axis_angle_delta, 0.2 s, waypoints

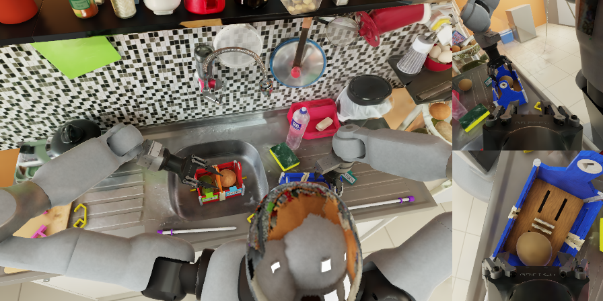R 390 -216 165, -1 0 -100, 85 53 -1, 85. L 289 154 341, -2 -87 -49, -95 17 -26, 39. Camera -108 80 1127, 54 7 -84, 12 -99 0

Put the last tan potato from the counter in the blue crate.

right position: 0.3 -0.9 3.7; rotation: -0.24 -0.53 0.82 3.3; gripper: 8.6
left position: 0.0 0.0 0.0; rotation: -0.96 -0.02 0.28 0.1; gripper: 3.9
